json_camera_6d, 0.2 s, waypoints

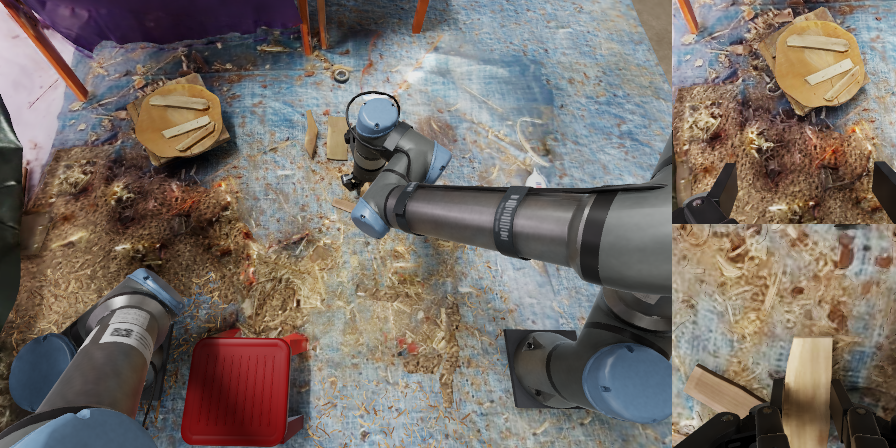R 81 -97 858, 1 33 94, 98 -21 6, 33. L -535 -174 432, 0 -13 99, 100 -2 -1, 87. Camera 821, -1 -33 -95
{"right": {"position": [0.081, -0.097, 0.858], "rotation": [-0.214, -0.920, 0.328, 0.977, -0.206, 0.061], "gripper": 0.033}, "left": {"position": [-0.535, -0.174, 0.432], "rotation": [-0.023, -0.991, -0.135, 1.000, -0.023, -0.007], "gripper": 0.087}}

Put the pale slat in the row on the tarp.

{"right": {"position": [0.080, -0.100, 0.854], "rotation": [-0.222, -0.922, 0.318, 0.975, -0.212, 0.066], "gripper": 0.000}, "left": {"position": [-0.535, -0.174, 0.432], "rotation": [-0.023, -0.991, -0.135, 1.000, -0.023, -0.007], "gripper": 0.088}}
